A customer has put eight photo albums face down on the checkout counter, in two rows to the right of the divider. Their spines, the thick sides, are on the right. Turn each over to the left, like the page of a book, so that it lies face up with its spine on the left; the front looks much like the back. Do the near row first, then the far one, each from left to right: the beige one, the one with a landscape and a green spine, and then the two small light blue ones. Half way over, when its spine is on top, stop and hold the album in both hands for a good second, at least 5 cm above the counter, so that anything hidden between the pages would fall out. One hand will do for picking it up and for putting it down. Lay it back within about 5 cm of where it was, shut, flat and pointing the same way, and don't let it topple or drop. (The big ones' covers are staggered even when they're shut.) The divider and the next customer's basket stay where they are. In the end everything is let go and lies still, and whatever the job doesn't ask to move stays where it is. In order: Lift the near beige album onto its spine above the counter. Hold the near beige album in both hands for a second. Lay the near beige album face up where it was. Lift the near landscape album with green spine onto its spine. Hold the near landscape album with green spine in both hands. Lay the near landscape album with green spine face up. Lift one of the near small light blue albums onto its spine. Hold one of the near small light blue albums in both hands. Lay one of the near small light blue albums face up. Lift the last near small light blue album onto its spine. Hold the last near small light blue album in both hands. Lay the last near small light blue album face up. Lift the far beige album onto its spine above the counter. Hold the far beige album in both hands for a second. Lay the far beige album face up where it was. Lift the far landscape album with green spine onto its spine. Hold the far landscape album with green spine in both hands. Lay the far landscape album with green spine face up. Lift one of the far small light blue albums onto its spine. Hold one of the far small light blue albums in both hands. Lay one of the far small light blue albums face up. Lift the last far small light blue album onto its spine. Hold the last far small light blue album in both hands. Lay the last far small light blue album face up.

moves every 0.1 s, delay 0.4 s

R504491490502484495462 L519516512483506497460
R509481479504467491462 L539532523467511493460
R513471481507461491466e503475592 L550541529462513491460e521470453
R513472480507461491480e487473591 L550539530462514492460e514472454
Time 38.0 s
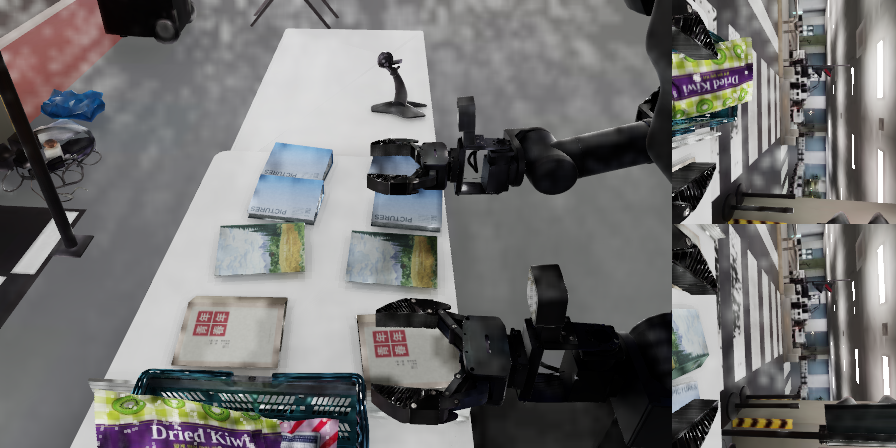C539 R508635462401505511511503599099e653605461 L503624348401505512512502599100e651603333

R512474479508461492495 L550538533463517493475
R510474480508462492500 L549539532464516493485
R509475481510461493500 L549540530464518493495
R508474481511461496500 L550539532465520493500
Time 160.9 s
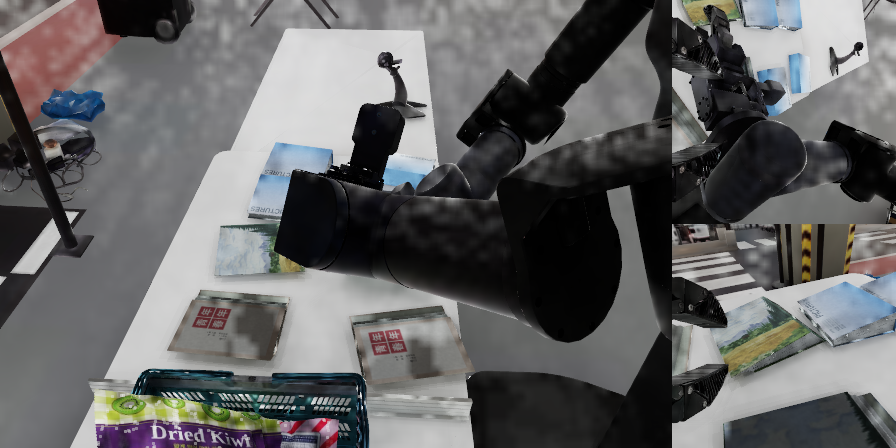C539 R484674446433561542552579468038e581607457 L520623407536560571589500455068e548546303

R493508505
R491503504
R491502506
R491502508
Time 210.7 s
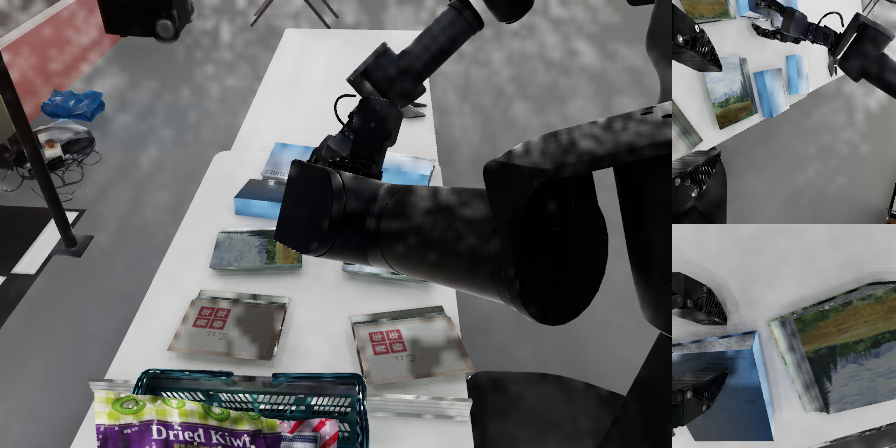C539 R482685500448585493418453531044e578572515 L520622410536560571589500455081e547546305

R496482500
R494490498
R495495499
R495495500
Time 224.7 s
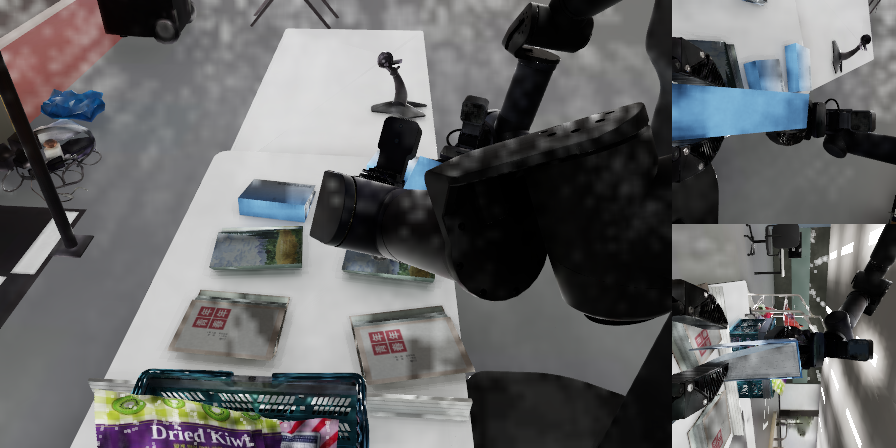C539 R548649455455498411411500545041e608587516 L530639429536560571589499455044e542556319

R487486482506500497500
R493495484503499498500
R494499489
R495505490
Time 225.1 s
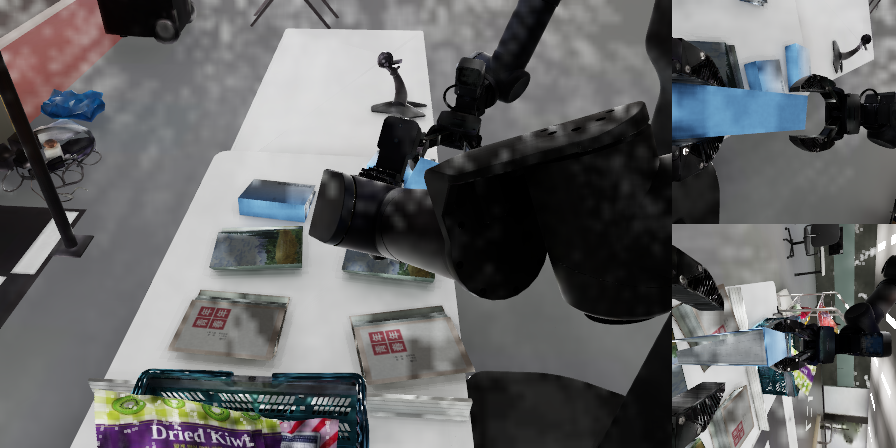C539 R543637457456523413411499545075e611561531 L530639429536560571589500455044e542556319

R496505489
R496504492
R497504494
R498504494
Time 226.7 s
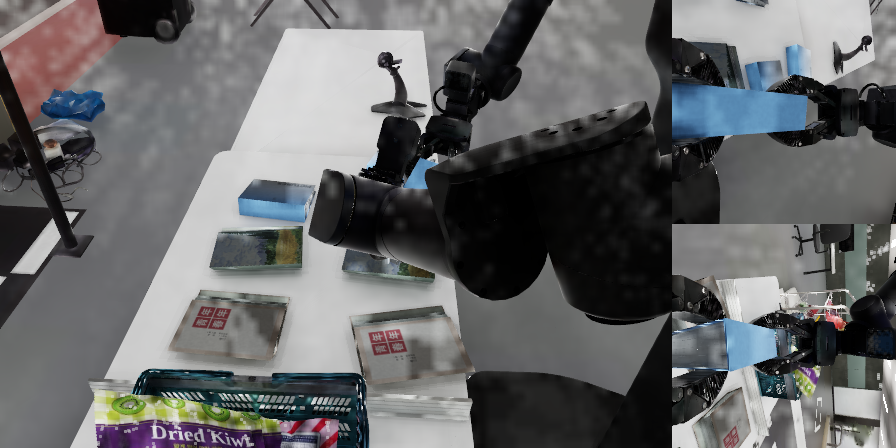C539 R537637445457526414410499544040e609560531 L529639429535561571590500456044e542556319

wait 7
L500500501500500500538
L500500501500500500538
R499498499 L498503498499499500531
R498497499 L496504495499499500514
R499497499 L497503497
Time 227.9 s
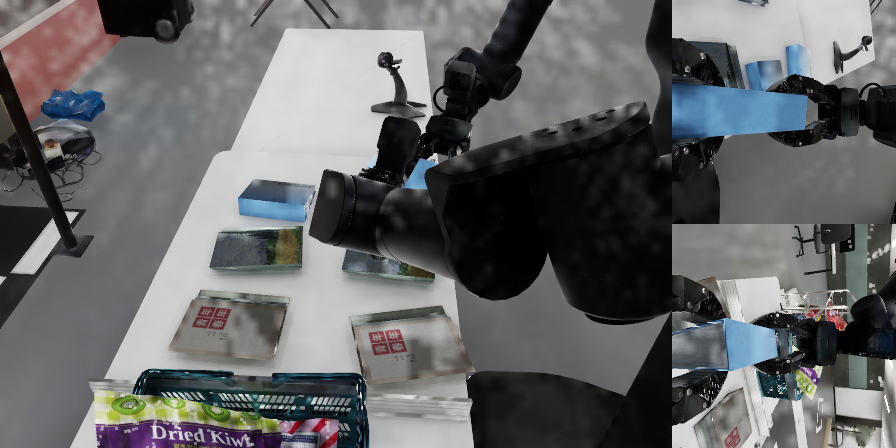C539 R538638445458528414410500544040e609560531 L530638430536560572589500455049e542556319

R499498499 L498503498
R499498499 L499502498
L499502499
L492490486
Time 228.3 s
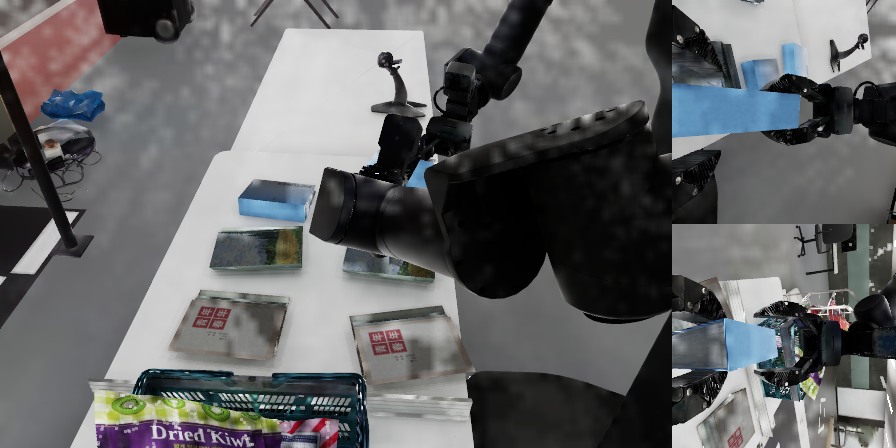C539 R538638445458527414410500544040e609560531 L530638430536560572589500455080e542556319

L487478473
R493502511504502501490 L482471468
R486504522509505502490 L484470470
R474507539516508504490 L484470470
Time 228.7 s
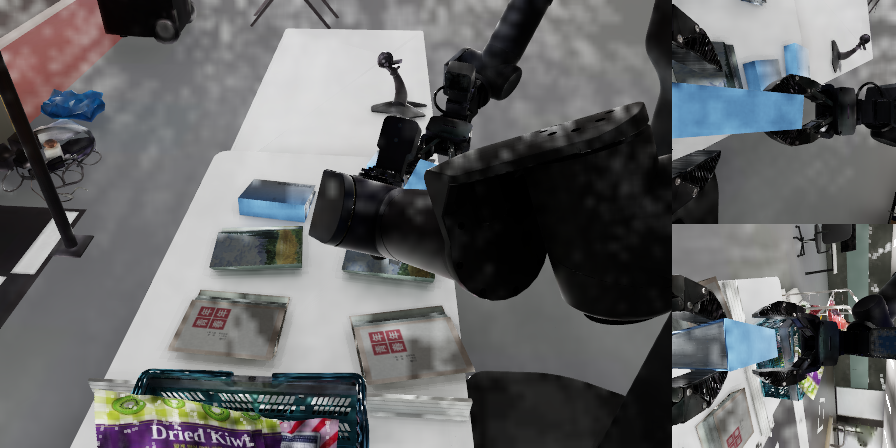C539 R538638445457527414410500544040e609560531 L530638429536560571589499455080e542555318

R468508547520509504490 L484470470
R464508553521510505490 L491481483
R465507553521510505490 L497492496
R465508553522511504490 L502498502
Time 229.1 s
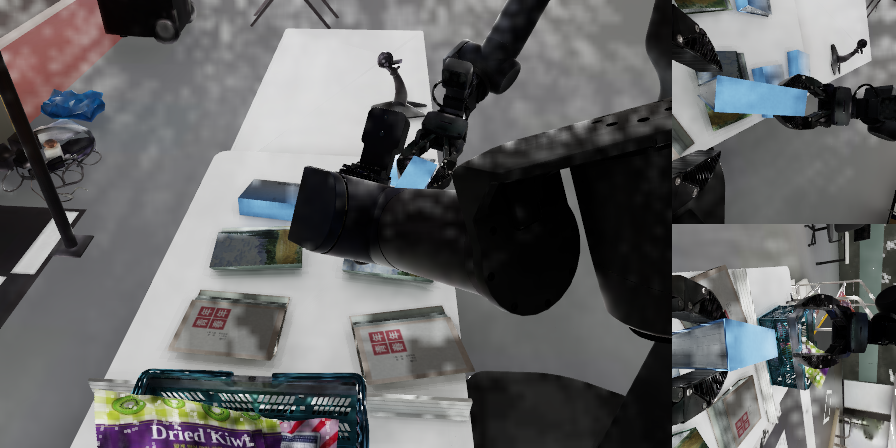C539 R534640452453534419413494548040e610557532 L523628416536560571589499455080e545549310

R465506553522511505490 L501498501
R465506552521510505490 L501498501
R465507552521510504490 L501498501
R464507553522510505490
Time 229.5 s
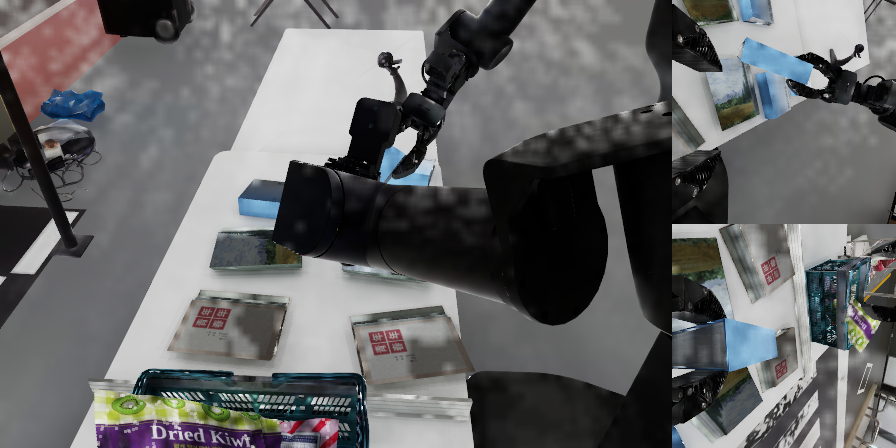C539 R518645476438555444423470556040e612550533 L519623409536560571590500455081e547546305

R464506552522510505490
R465508553521511504490
R464507554521511505490
R464507555522511505490
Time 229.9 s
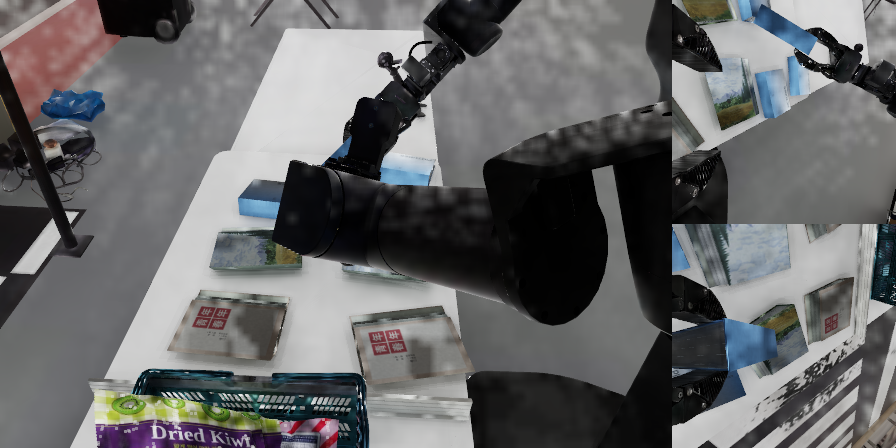C539 R504648498428564472433448553040e610549533 L520622410536560571589500455081e547546305

R465508555522511504490e470517490
R468512551520510504490e466519487
R470516549520509504490
R482525534513506502490
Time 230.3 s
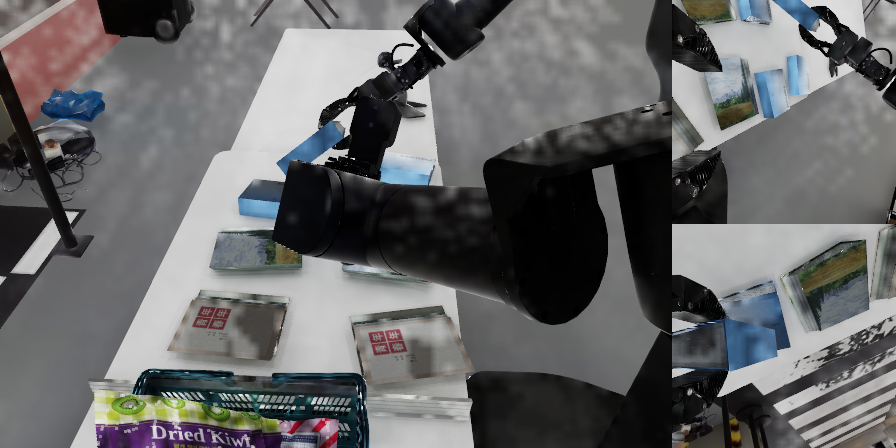C539 R492651517423564500443431545040e604554532 L520622410536560571589500455081e547546305

R494530518506504500490
R502534510503502499490
R503535505
R503526505501500499514
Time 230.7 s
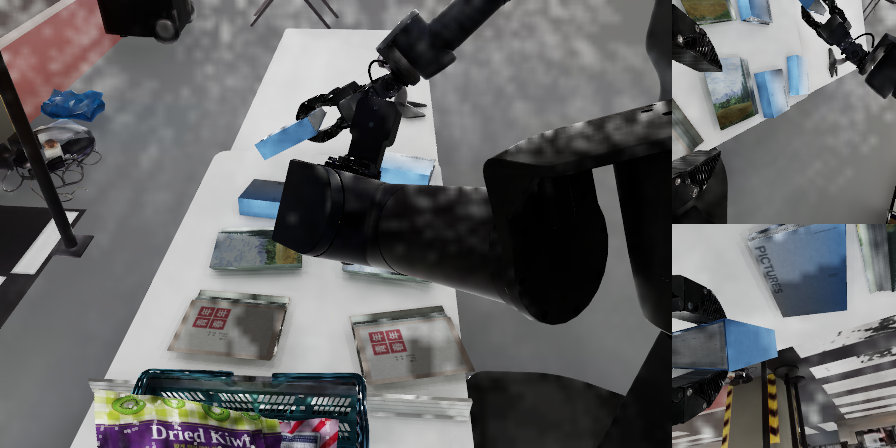C539 R478657536421554527453417531040e592564526 L520622410536560571589500455081e547546305

R503517507501501499512
R503514507501501500521
R505518503501500500515
R505520504501500499522
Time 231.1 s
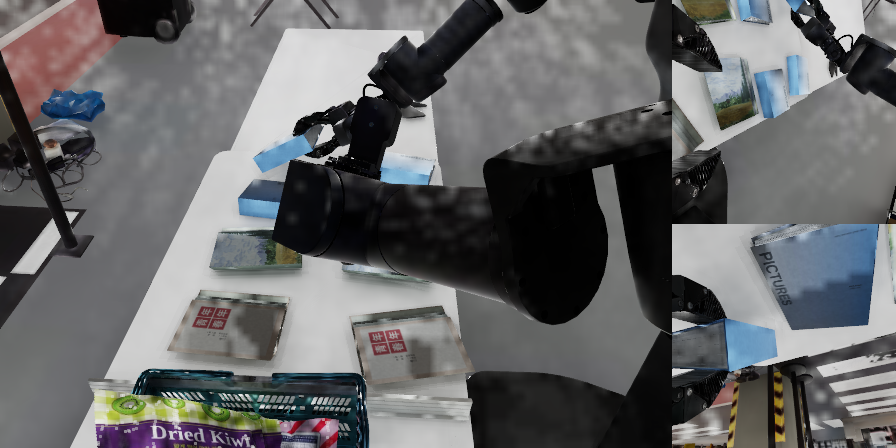C539 R478668537421554529453417530041e587571521 L520622410536560571589500455081e547546305

R504520505501501499516
R503517505501501499518
R503515504501500499511
R504513503499498489508
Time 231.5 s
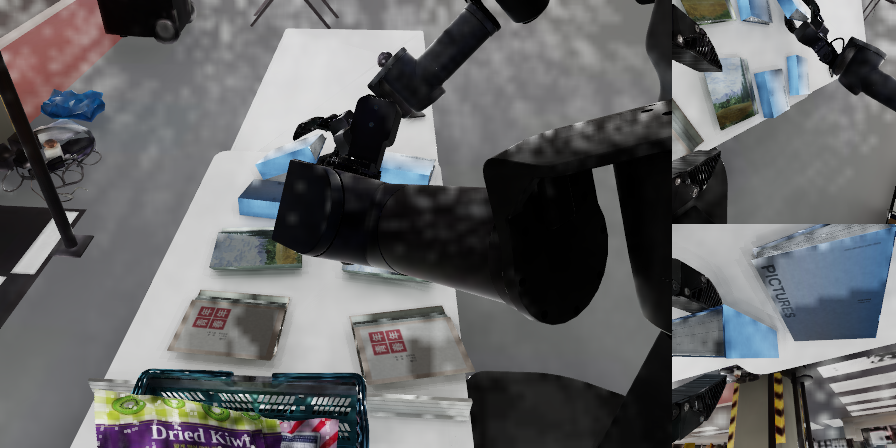C539 R478675537421554529454416530064e585576518 L520622410536560571589500455081e547546305

R506514502497497479500
R500507503497496477510
R499509502497496476509
R502506502499497483512e480492491
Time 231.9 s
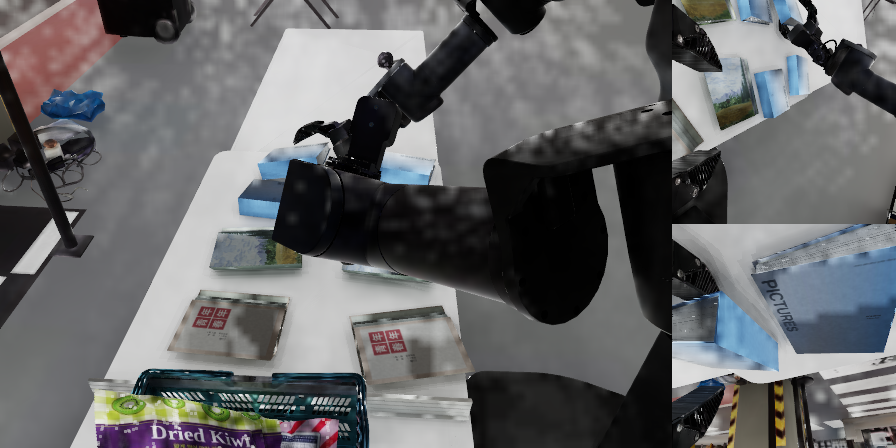C539 R480682537425560527447421530082e582578514 L520622410536560571589500455081e547546305

R506503501500498490508e489493496
R516504500501499494505
R517502498
R513502498
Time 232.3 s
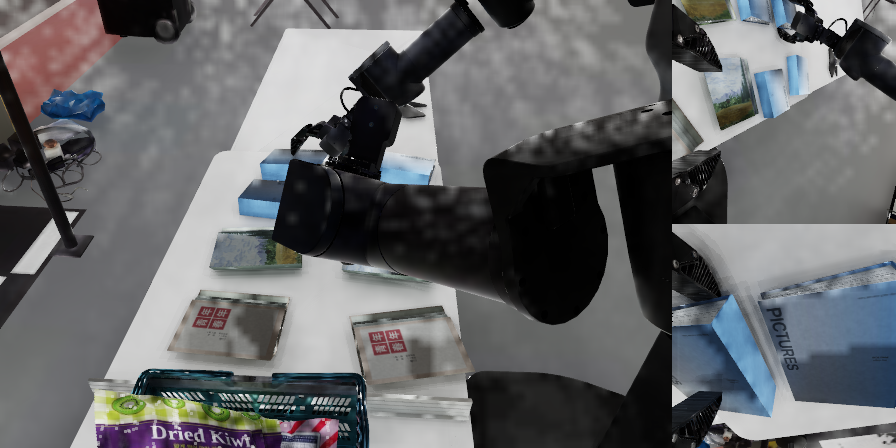C539 R480686536445581519424442531092e577574514 L520622410536560571589500455081e547546305

R507503500
R504503502
R504503503
R504502503
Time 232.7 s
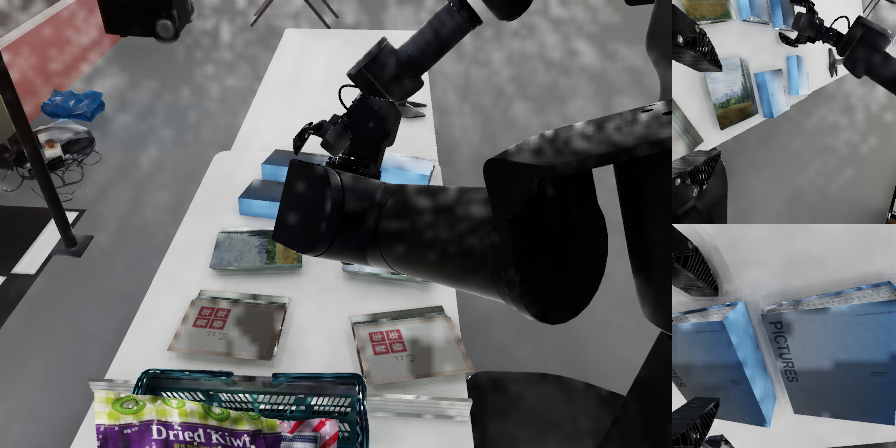C539 R484686535449584519422445529097e577572515 L520622410536560571589500455081e547546305

R504502503
R503502503
R502501502
hold
hold
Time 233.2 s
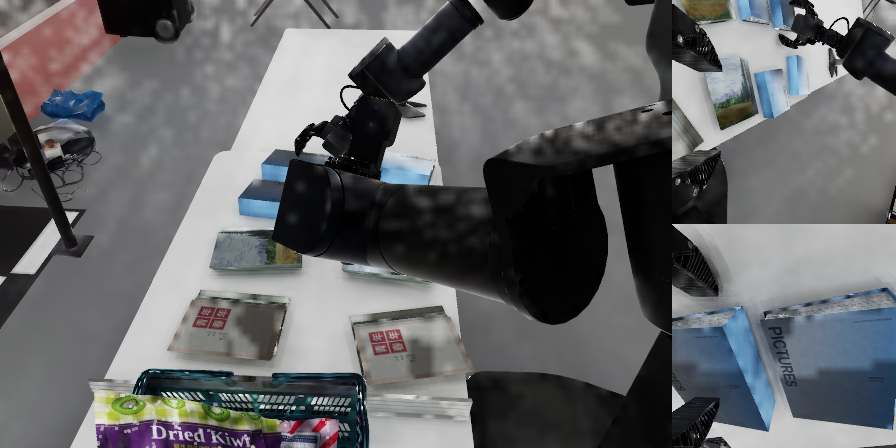C539 R485687535449584519421446529097e577572515 L520622410536560571589500455081e547546305

hold
R505480497499503503500 L509494485501487500519
R510461494498506506500 L517488470502475500519
R512445489496506508500 L526485461502471499515
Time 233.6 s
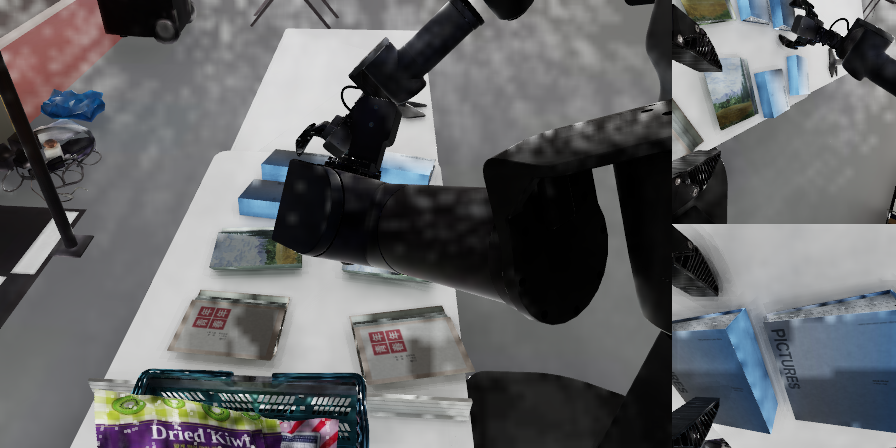C539 R485687535449584520421446529097e579571516 L520622410536560571589500455081e549545302

R514441482494506509500 L529483466503472499506
R517437482494507510500 L529483465503473499500
R519435481494507510500 L528485465503472499500
R519435480494507510500 L527486466503472500500
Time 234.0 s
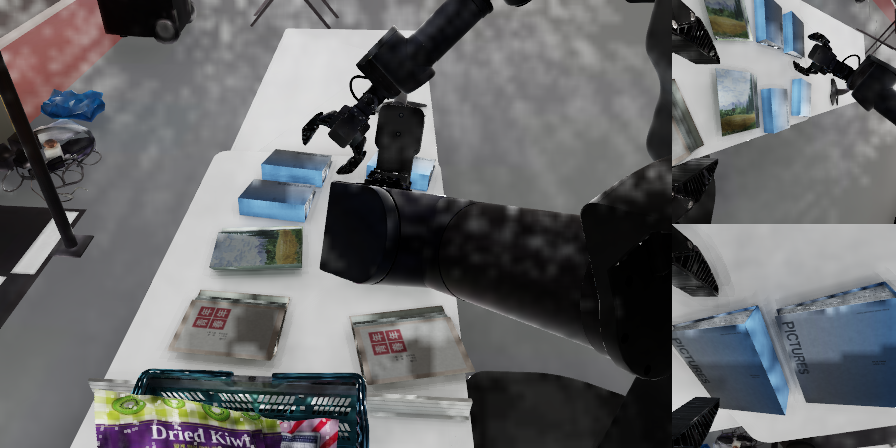C539 R490677535447582522426442535097e584565522 L522619401517559579598501479096e559543291

R520435481495508511500 L527486466503472500500
R525442479493509513500 L525487466502471501500
R530448477491510515500 L525489465502471501500
R537467475489511517500 L526490465503471501500
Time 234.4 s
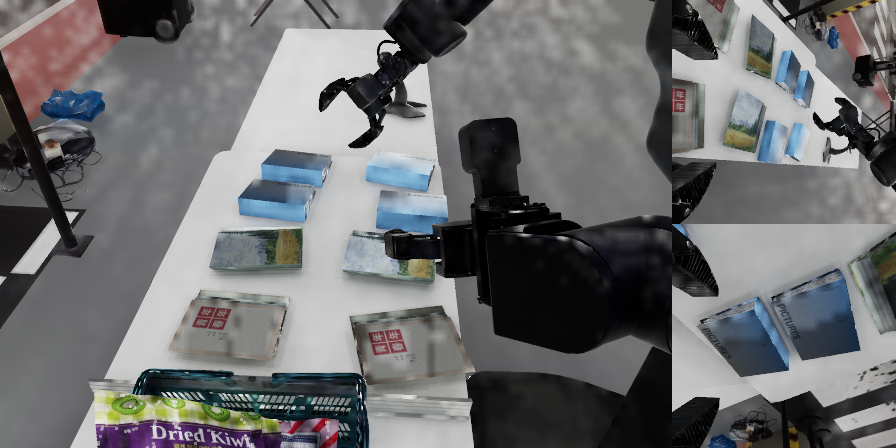C539 R499650529438575523441436549097e602551531 L532612384478556580597501526099e597545272

R539483473488511518500 L525492464503470501500
R548502473487512516500 L526492465503470500500
R549508473486512516500e524502497 L526493464503471499500
R532510482491507508500e514505498 L520501479501484497500
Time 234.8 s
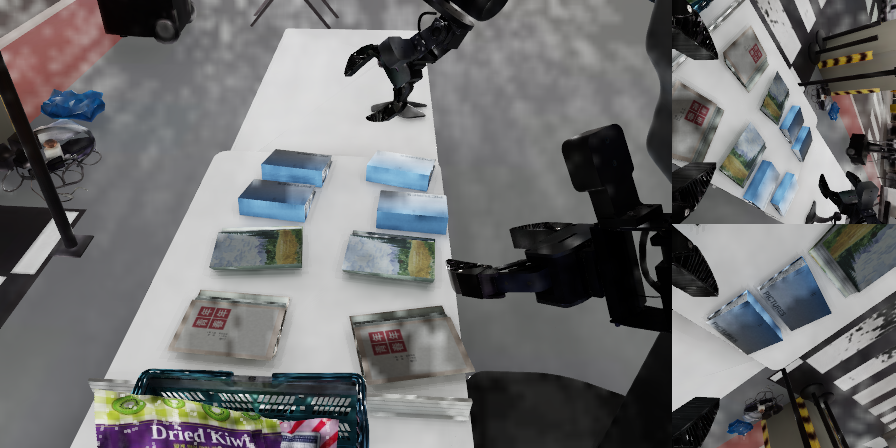C539 R509631523429565526461432562097e616542534 L540608370449553568581502559099e631547272

R513508493497502501500 L514508494500496496500
R498499498 L504503500e501499501
R499499499 L501502499e504503502
L500502498
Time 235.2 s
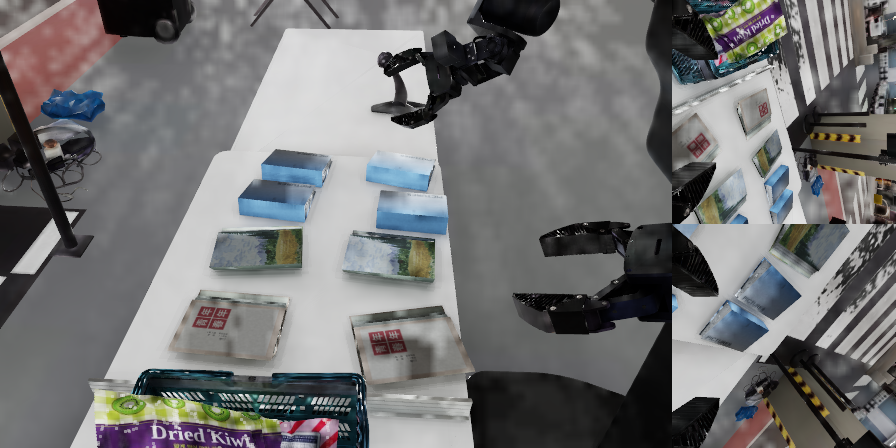C539 R525629513419550529489437577097e627539533 L547603356424548544551501586099e655530283

L500501499
hold
hold
hold
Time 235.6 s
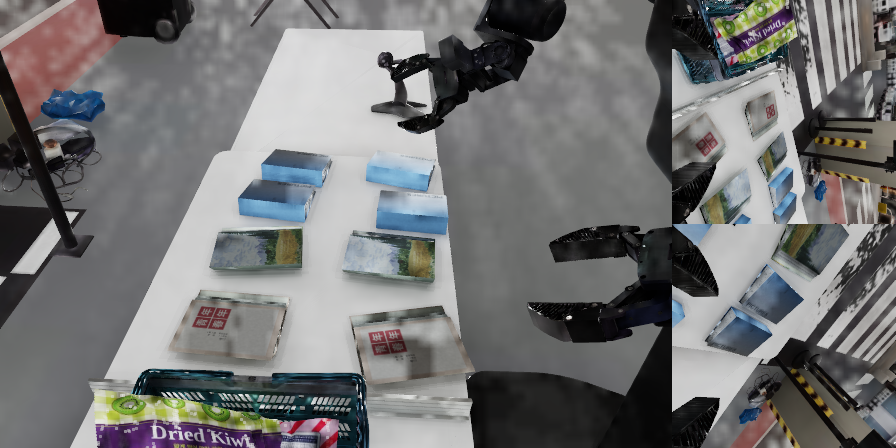C539 R527630512419550529490438578097e628539533 L549604356425550543549500587099e653526283

hold
hold
hold
hold
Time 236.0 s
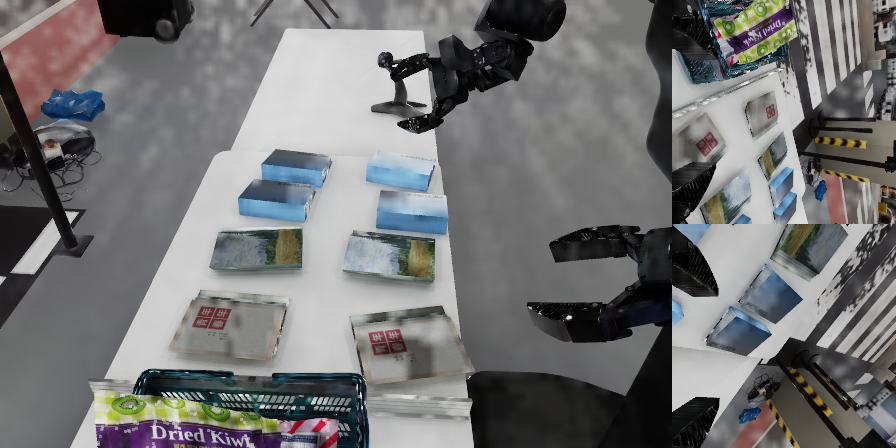C539 R527630512418550529490438578097e628539533 L549604356425550543550500587099e653526283

hold
hold
hold
hold
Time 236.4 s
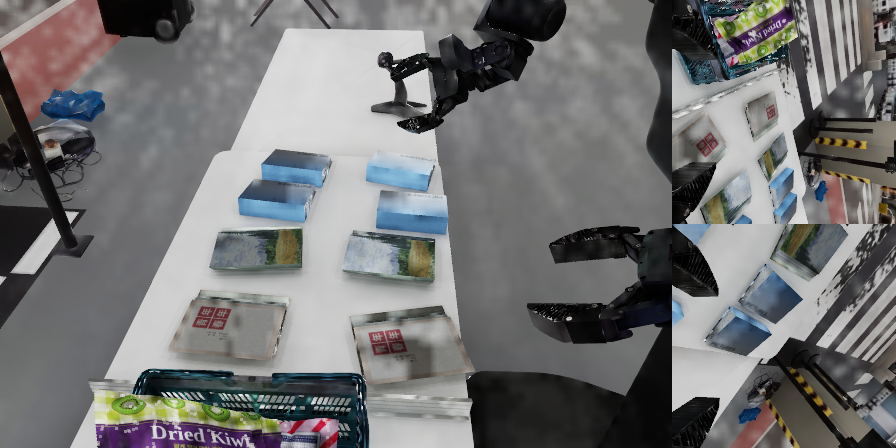C539 R527630512418550529490438578097e628539533 L549605355425550543549500587099e653526283

done
